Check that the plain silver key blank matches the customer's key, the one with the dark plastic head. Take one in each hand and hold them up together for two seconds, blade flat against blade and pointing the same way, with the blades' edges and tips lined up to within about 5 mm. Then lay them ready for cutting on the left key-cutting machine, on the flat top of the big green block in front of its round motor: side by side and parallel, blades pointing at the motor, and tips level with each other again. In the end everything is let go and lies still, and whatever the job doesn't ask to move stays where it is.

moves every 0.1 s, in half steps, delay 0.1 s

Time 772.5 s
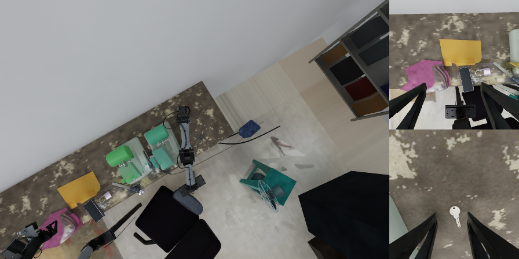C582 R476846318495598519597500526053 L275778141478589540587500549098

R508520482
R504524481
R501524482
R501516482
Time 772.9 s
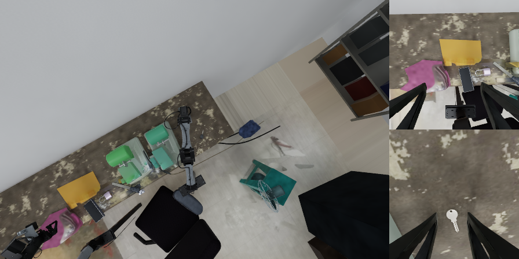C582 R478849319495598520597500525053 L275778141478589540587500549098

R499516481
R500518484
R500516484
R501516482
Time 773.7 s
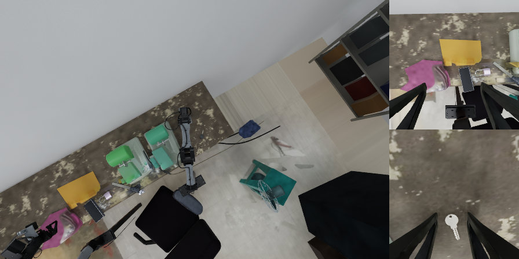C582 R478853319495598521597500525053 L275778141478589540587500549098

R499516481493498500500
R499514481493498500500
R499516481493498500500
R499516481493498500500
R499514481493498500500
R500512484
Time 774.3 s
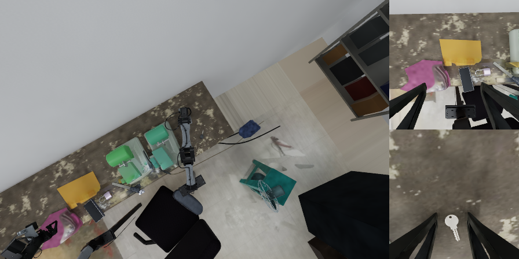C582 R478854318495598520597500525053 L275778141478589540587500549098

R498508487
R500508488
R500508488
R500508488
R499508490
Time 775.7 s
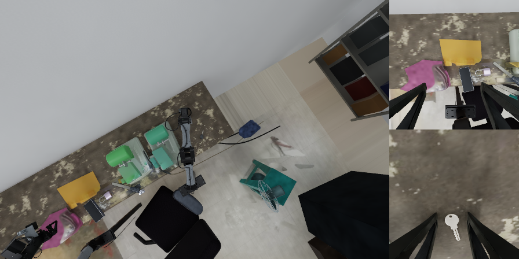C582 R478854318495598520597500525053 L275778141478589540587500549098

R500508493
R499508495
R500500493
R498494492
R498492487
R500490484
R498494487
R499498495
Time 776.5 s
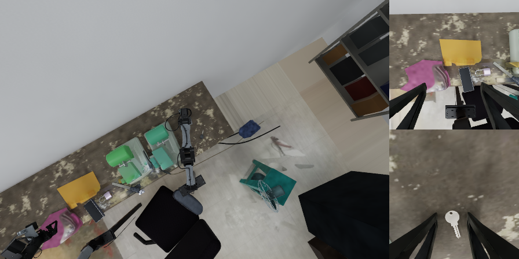C582 R478854316495598518597500525053 L275778141478589540587500549098

R497502501
R497506501
R497506501
R497506501
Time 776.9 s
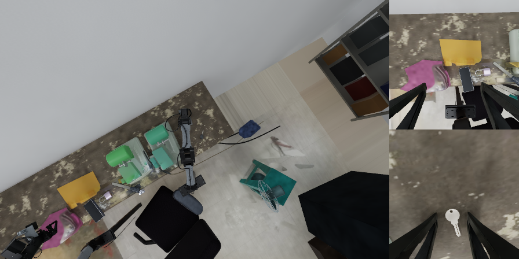C582 R478854315495598518597500526053 L275778141478589540587500549098

R497506501
R497506501
R497506501
R497506501
R497506501
R497506501
R497506501
R497506501
R497506501
R497506501
R497506501
R497506501496500500490
R497506501490500497490
R496506507489500496495
R495504520490500497500
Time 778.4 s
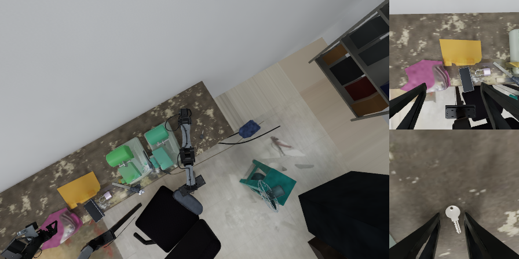C582 R478854314495599513597501526043 L275778141478589540587500549098

R495504520
R495504520
R496506519
R496506519
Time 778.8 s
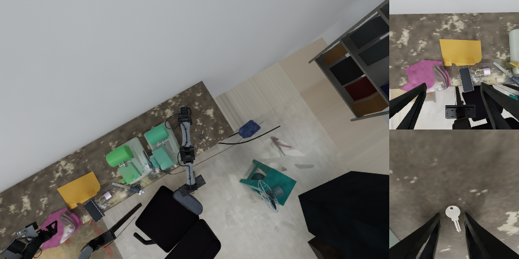C582 R478854314496600508597502526043 L275778141478589540587500549098

R496504519
R496506514
R498504508
R500504504
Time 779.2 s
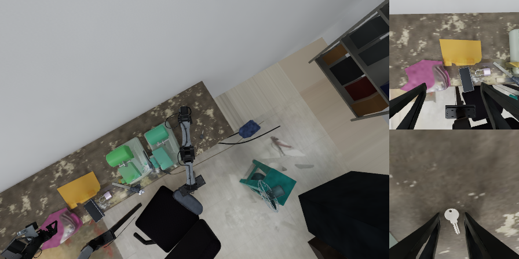C582 R479854315497600509597501526043 L275778141478589540587500549098

R500504504
R500504504
R499504502
R498504499
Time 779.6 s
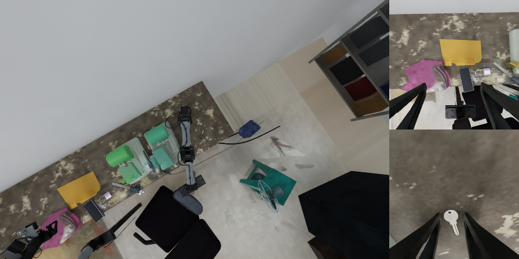C582 R479854316497599510597500526043 L275778141478589540587500549098

R498504499
R498504499
R498504499
R498504499
R498504499
R498504499
R499504497500502500460
R498504499500502500460
R500504493496502500476
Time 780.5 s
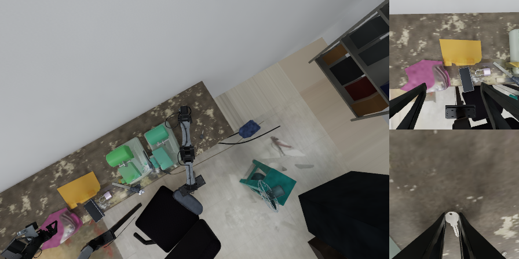C582 R479854317497599511597500525024 L275778141478589540587500549098

R500504493497500501476
R500504493497500501476
R500504493
R500504493
R500504493
R500504493
R500504493
R500504493
R500504493
R500504493
R500504493
R500504493
R500504493
R500504493
R500504493
R498488492
R499472490
R493438480
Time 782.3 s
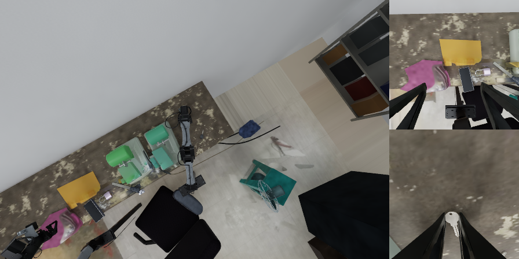C582 R479854316497599510597500525025 L275778141478589540587500549098

R489404475
R477368464508486502490
R466334459517472503490
R470338476523474504490
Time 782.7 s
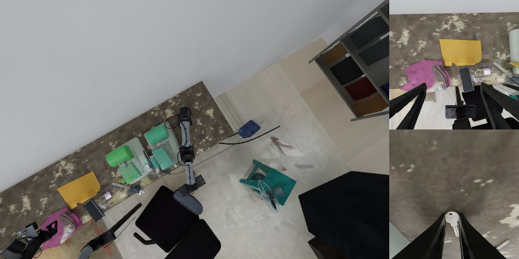C582 R478852309498600500596502527025 L275778141478589540587500549098

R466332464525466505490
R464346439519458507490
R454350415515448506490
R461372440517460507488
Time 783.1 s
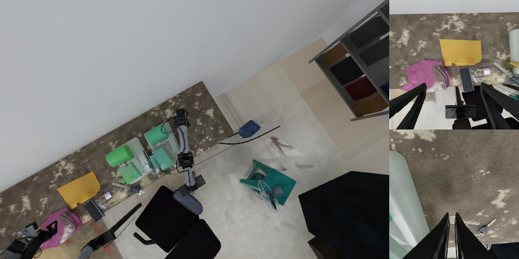C582 R474836301497600503591501542006 L275778141478589540587500549098

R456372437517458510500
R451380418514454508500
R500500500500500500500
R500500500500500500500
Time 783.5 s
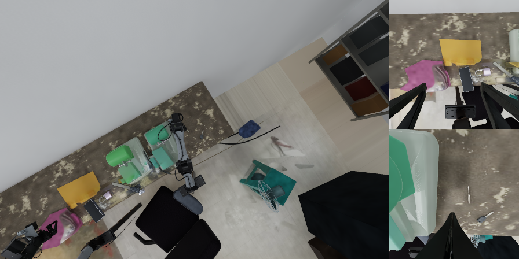C582 R468826292496600503581501559000 L275778141478589540587500549098

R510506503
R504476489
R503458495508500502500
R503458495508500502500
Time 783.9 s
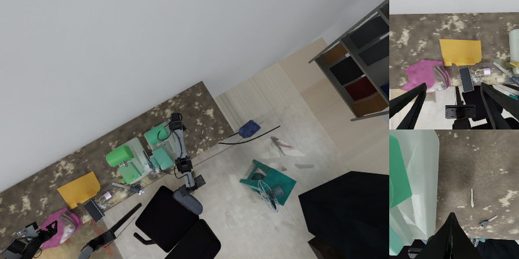C582 R468832293497600499581503558000 L275778141478589540587500549098

R518484489517506507500
R531508486523512511500
R532496481518510508500
R535492483522514510500
R531496495529514514500
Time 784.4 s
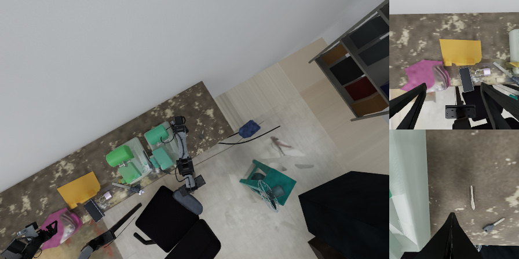C582 R472840291496600505584501555000 L275778141478589540587500549098

R532500489526514515500
R532500493521514515500
R522492501520512514500
R516484505521510512500
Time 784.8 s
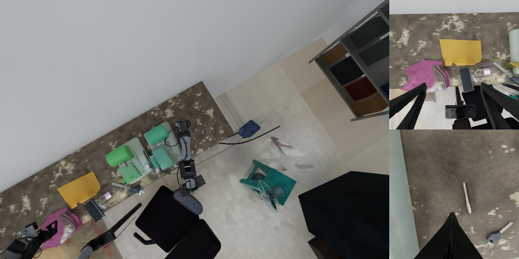C582 R478848290493599515587499548000 L275778141478589540587500549098

R514470513517506510500
R512460516514502508500
R508454518514500508500
R506454522514500508500
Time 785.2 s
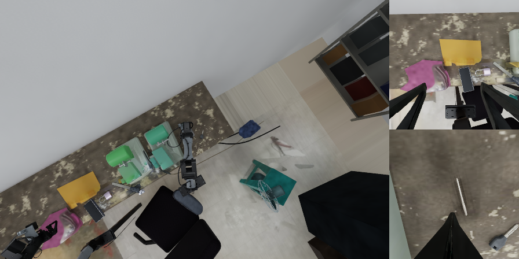C582 R482852290492598518589499545000 L275778141478589540587500549098

R506454525514498508500
R507454527515498506500
R507454532515498506500
R508454535513496505500
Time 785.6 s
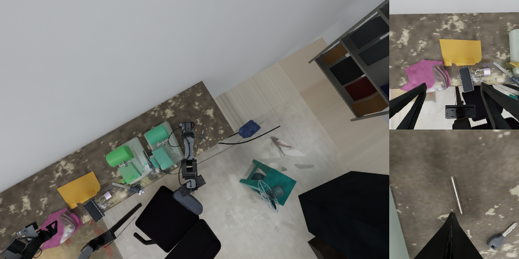C582 R483851291491598518590500544000 L275778141478589540587500549098

R506458534513496505500
R504464525511496504500
R500472516509496505500
R498472515509498505500
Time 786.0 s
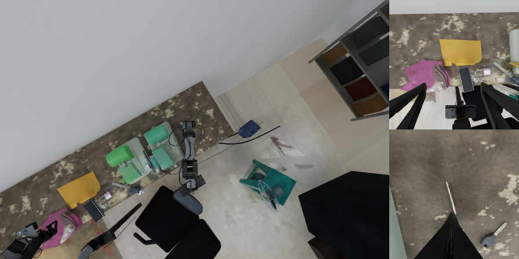C582 R484849293491597521590499544000 L275778141478589540587500549098

R498472515509498505500
R498472515509498505500
R498472515507498504500
R497476512505498503500
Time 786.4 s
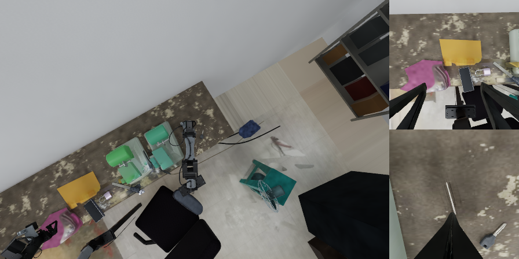C582 R484848294490597522589500545000 L275778141478589540587500549098

R497482505
R499488502
R500490500
R500490500
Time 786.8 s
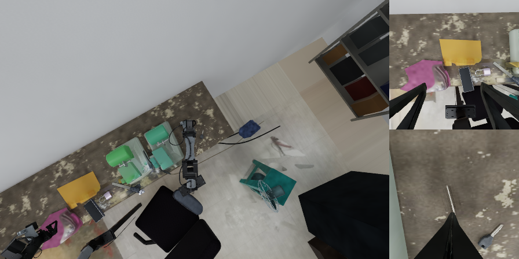C582 R484847295488597522589500545000 L275778141478589540587500549098

R501490503
R501490503
R501490503
R501492503
R502494501
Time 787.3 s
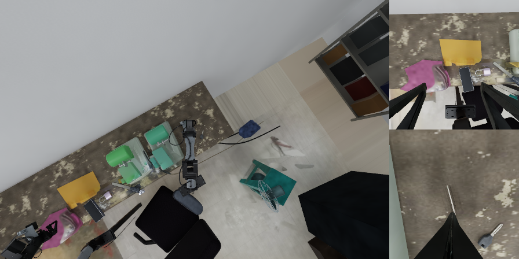C582 R484847295488597522589500545000 L275778141478589540587500549098

hold
hold
hold
hold
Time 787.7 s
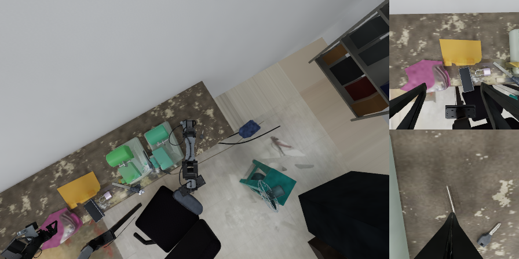C582 R484846295488597523589500545000 L275778141478589540587500549098

R485508494
R469514486
R468528484
R472542477
R485544475494502499500
R498538480494502499500
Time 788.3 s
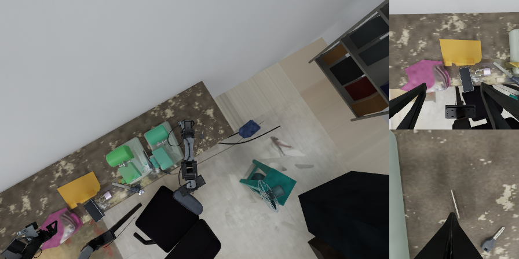C582 R481847295488596526589499546000 L275778141478589540587500549098

R503532488494502499500
R507530492492502498500
R507530495492502498500
R508530498492500498500
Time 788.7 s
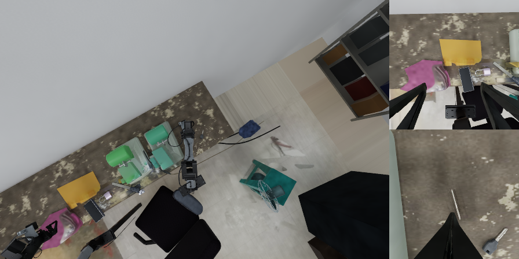C582 R481848295488596527589499545000 L275778141478589540587500549098

R512530503492500498500
R516530505492500498500
R514534504492500498500
R509540496489500498500
R504542493489500498500
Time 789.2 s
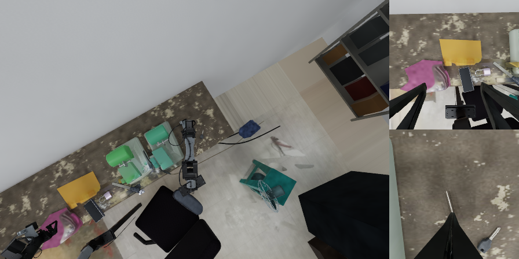C582 R483846297488595528589498545000 L275778141478589540587500549098

R501540491489498498500
R501540491489498498500
R501540491489500498500
R501540491489500498500
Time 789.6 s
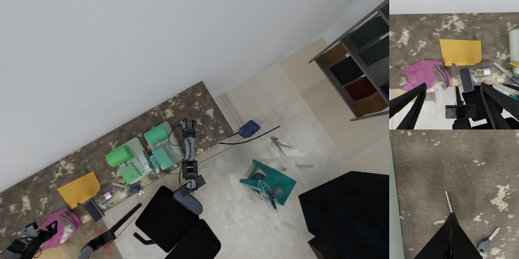C582 R484847297488595528589498545000 L275778141478589540587500549098

R500532493491500499500
R501530491491500499500
R500528488491500499500
R500528484491500499500
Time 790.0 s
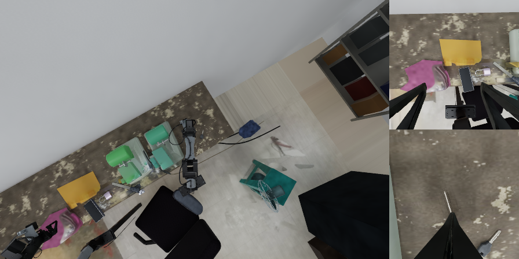C582 R484848299488595527589498545000 L275778141478589540587500549098

R498528483491500499500
R498526483491500499500
R498526483491500499500
R498526483491500499500
R498526483491500499500
R498526483491500499500
R498526483491500499500
R503524488491500499500
R508520491491500499500
R507518492491500499500
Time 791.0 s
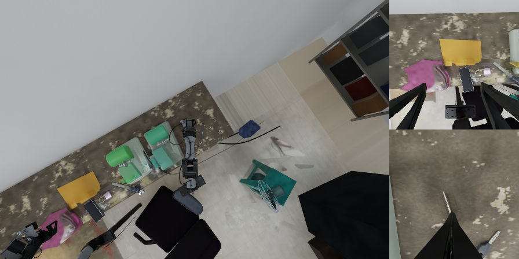C582 R484848299488596527590498545000 L275778141478589540587500549098

R507514495494498499500
R511488513
R513476521507500500500
R514474524507500500500
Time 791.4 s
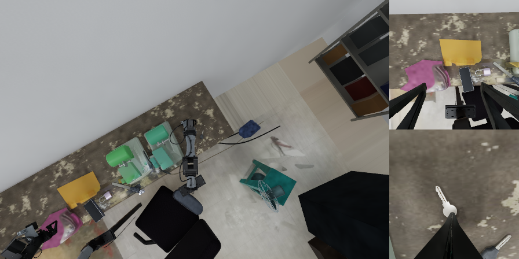C582 R485853297489597520589501545000 L275778141478589540587500549098

R508478521507500500500
R504478516507500500500
R504478514507500500500
R504478514507500500500
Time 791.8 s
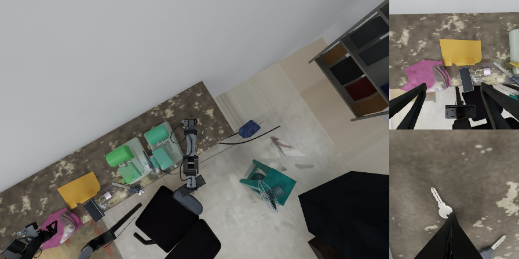C582 R487853298489597521589501545000 L275778141478589540587500549098

R504478514507500500500
R504476514507500500500
R502478513506500501500
R499482509
R500486504
R499488502
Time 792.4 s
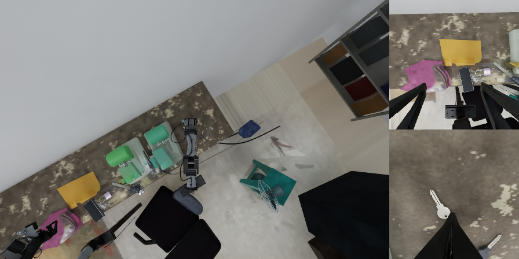C582 R487852299489597522589500545000 L275778141478589540587500549098

R499488502
R499488502
R498488503
R498490503
R498490503
R498490503
R499490502
R499494502
hold
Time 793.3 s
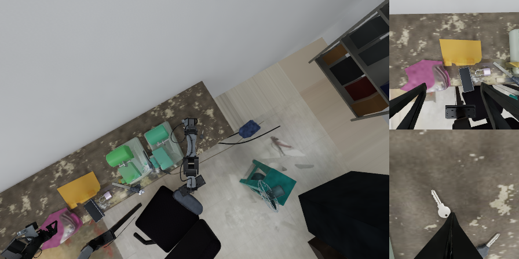C582 R487851299488597523589500545000 L275778141478589540587500549098

hold
hold
R510492494503508499540
R520482489504516500540
R539476477509530501539
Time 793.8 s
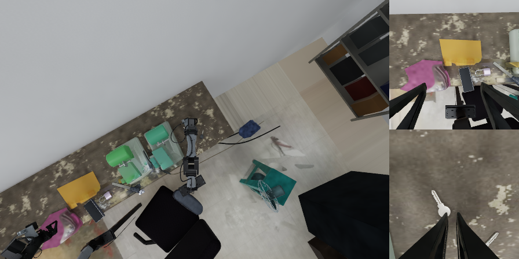C582 R488848300489596526590499544039 L275778141478589540587500549098

R554484462508540502517
R564500449503546502508
R569512445502550501500
R566520446502550501500
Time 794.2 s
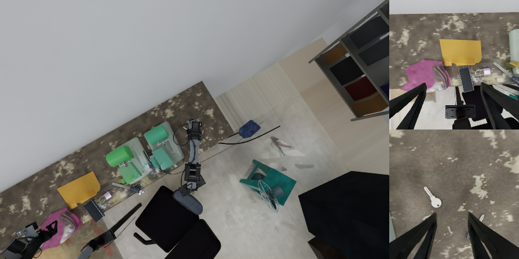C582 R495843297491593535596498528055 L275778141478589540587500549098

R561522450499546502500
R550524458497538501500
R541526461498532499500
R535528465498528499500
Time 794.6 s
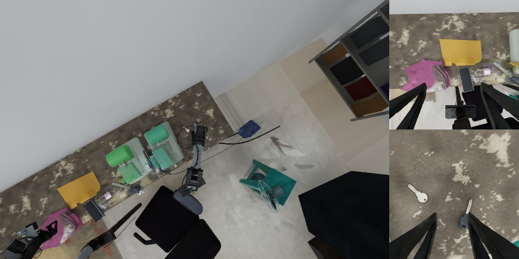C582 R504842292497591541600500508055 L275778141478589540587500549098

R532528465497526498500
R530526469496524500500
R522526471494518499500
R521526473495518497500
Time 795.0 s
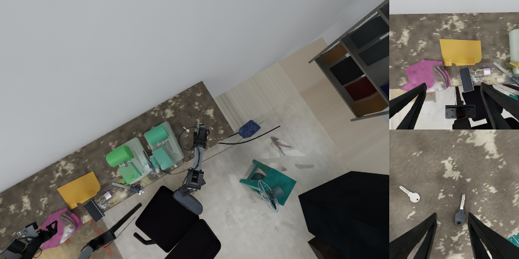C582 R509843289500591543600501497056 L275778141478589540587500549098

R521526473497516498500
R523528472497518498500
R523528472495518497500
R515526474494514499500
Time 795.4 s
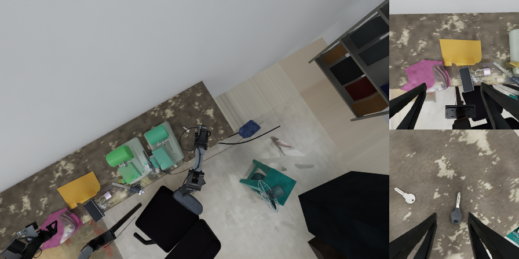C582 R511843289502590544600502493056 L275778141478589540587500549098

R510524478492510498500
R508522479493508496500
R507522481493506496500
R507522481493506496500
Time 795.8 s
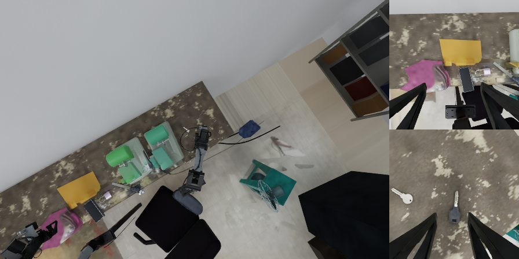C582 R511844288502590544600502490056 L275778141478589540587500549098

R507524481495506497500
R505520484495506497500
R503512490497504498500
R502506497
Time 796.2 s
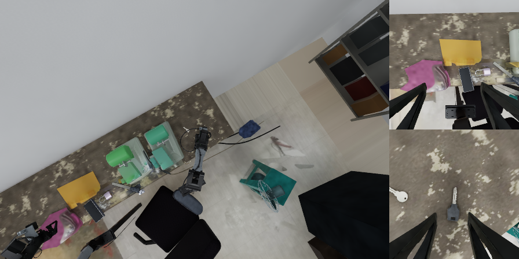C582 R512846286505591542599500488056 L275778141478589540587500549098

R499504497
hold
hold
hold
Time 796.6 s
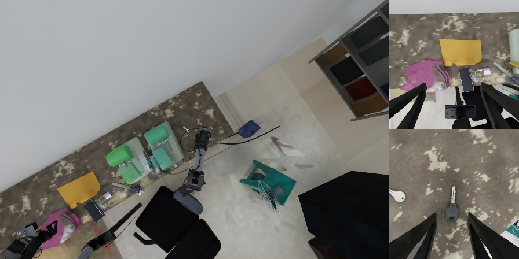C582 R513846285505591542599500487056 L275778141478589540587500549098

R498512503500510500500
R498522508499518502500
R500522504497518501500
R496532500495512501500
R493538496495506501500
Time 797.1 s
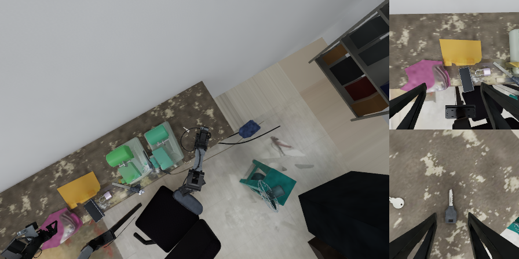C582 R514846287509589544598500480056 L275778141478589540587500549098

R492542493492502502500
R492542490490500501500
R491540495492498502500
R491540495492498502500
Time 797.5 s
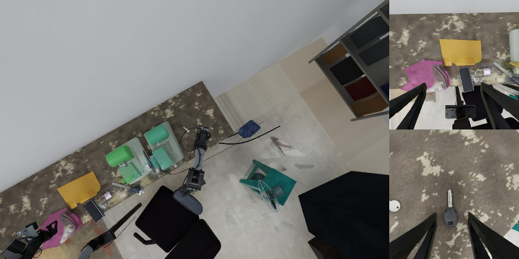C582 R514848287510589544597500477056 L275778141478589540587500549098

R492540493492498502500
R492538493492498502500
R492534493492498502500
R492530493492498502500
